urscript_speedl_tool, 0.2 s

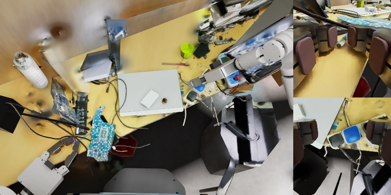R 247 1072 519, -29 93 24, 86 14 50, 101. L -342 1222 260, 57 17 80, 82 0 -58, 29. Camera 1241, 0 93 37, 100 0 0

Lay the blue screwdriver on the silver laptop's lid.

speedl(in_tool([0.000, 0.000, 0.000, 0.00, 0.00, 0.00]), a=5) # right
rq_move(0) # right
speedl(in_tool([-0.007, 0.001, 0.000, 0.00, -0.02, 0.02]), a=5) # left
rq_move(183) # left
